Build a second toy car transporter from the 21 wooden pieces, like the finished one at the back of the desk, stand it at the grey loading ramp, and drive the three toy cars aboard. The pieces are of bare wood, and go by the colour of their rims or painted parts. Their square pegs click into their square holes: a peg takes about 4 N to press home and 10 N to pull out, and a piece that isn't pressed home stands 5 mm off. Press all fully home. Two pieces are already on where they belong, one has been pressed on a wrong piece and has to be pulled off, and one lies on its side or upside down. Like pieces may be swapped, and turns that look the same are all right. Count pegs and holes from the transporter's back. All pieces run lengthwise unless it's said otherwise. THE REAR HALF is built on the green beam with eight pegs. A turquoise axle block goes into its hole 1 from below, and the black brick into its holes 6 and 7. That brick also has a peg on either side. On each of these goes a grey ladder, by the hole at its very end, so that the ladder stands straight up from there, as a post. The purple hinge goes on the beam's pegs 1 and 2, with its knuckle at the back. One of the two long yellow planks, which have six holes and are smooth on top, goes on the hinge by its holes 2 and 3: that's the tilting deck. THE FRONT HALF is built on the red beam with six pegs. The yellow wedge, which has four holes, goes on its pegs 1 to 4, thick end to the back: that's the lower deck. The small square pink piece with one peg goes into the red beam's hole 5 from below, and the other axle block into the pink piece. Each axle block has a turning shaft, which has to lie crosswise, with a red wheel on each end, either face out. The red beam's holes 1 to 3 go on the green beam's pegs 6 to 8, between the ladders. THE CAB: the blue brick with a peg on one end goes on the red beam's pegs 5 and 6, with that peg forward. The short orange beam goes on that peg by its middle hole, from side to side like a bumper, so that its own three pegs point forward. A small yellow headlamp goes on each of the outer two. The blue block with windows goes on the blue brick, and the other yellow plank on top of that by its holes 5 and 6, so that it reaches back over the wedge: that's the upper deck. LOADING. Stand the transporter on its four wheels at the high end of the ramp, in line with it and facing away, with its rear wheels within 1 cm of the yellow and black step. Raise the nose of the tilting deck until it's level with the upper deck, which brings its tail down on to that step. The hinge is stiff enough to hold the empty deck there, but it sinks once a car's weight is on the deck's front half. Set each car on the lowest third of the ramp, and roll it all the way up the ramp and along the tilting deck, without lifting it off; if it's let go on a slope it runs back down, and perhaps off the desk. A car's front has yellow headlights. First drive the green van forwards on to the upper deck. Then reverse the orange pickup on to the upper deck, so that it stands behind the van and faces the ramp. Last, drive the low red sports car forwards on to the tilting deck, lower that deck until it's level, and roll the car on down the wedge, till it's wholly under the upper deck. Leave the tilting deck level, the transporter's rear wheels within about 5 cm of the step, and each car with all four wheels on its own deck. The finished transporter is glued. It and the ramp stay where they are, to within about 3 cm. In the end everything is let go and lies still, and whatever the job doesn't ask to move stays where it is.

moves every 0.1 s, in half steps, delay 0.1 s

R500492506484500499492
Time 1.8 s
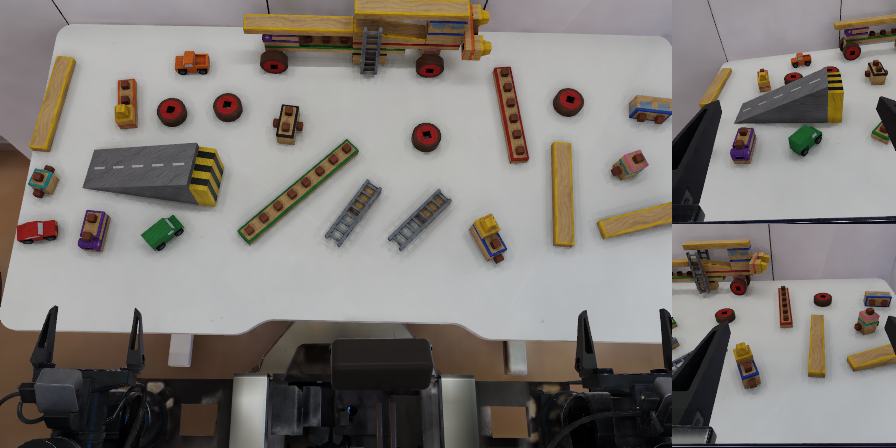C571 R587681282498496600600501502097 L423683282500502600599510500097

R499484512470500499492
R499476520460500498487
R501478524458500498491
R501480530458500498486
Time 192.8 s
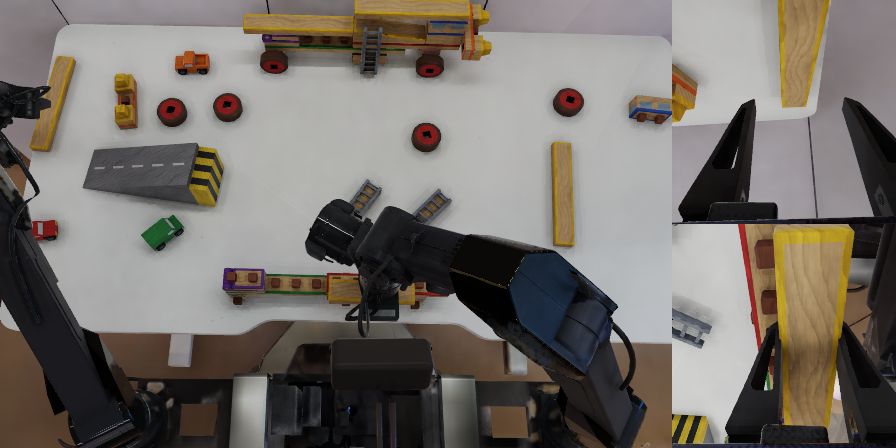C571 R513717294501600500500500400031 L367722378504587549400499510055

R496494502 L498494502
R496494502 L500494502
R496494502 L500494502
R498494502 L500494500
R498496502 L498496500
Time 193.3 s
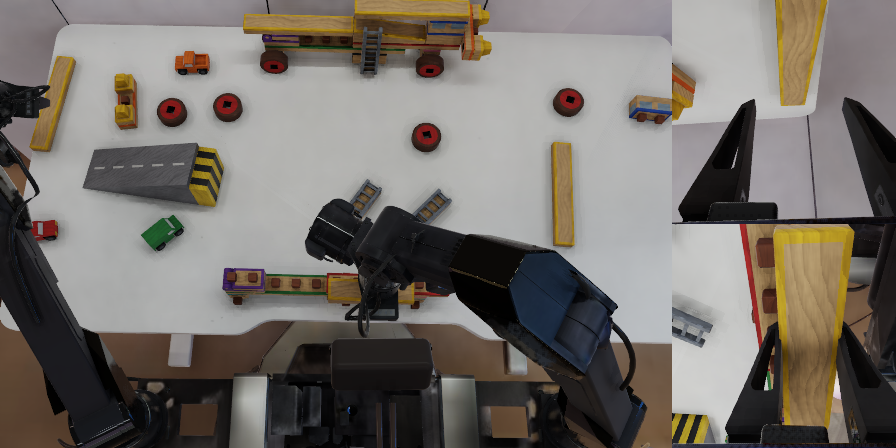C571 R513717294501600500499500400031 L367721378504587549400499510055

hold
hold
hold
hold
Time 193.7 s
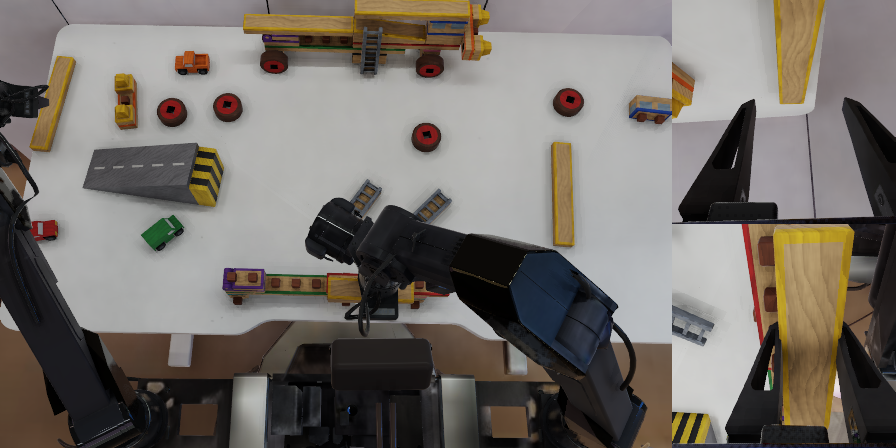C571 R513717295500600500499500400031 L367721378504587550400499510055

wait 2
R502504510 L502524506
R501508522 L501548514
R501512524 L503566512
R501514518 L504568506
R501512512 L506556504
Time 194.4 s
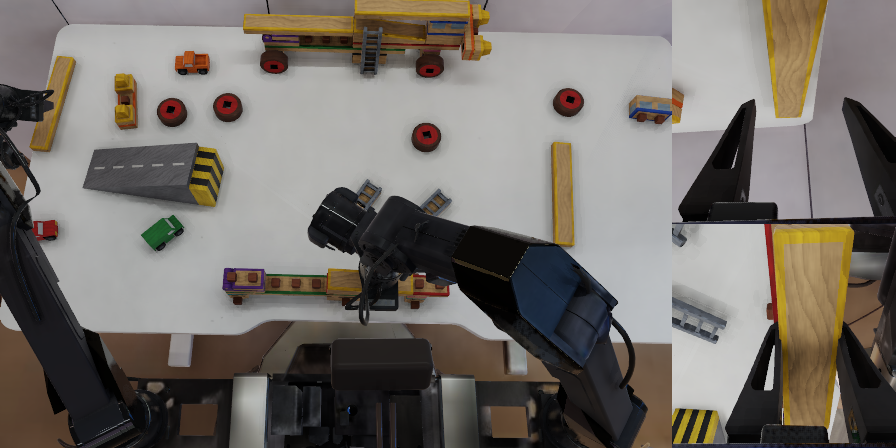C571 R513717298499600501499501400031 L366728380504586551400499509055

R502508508 L508534504
R500508504 L508528502
R500510500 L506526502
R500510500 L504522500
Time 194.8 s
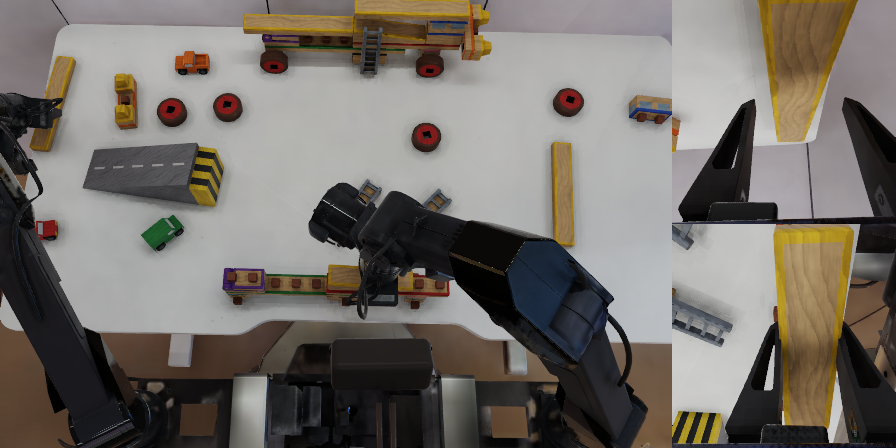C571 R512718300499600501498501400031 L366735380504586550400499509055

R502510498 L504520500
R502510498 L504516500
R504514498 L504512500
R502518498 L504508500
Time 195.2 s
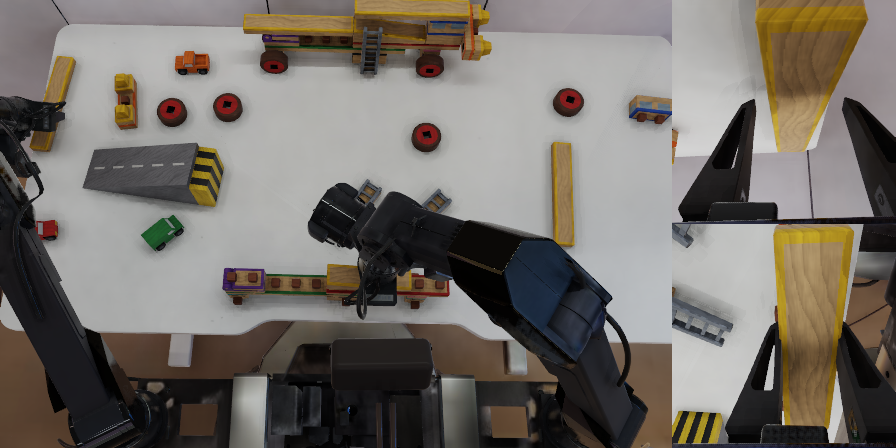C571 R512719300498600501499501400031 L366737380504586550400499509055

R504518496 L504506502
R504518496 L504506500
R504514496 L504504500498500500460
R502512498 L504502502498500500460
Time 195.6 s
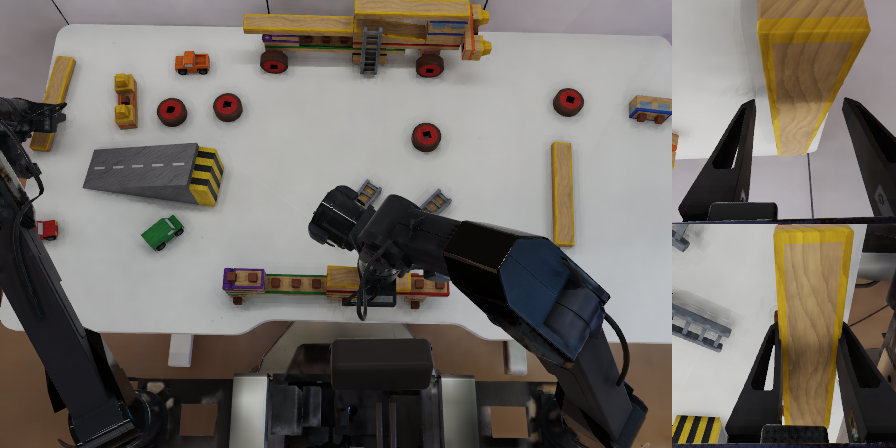C571 R512721300498600501499501400031 L366738380504586550400500509048

R504510498 L504502502498500500460
R504508498 L502502500500500500470
R504506498 L502502500500500500470
R504506498 L502502498500500500470
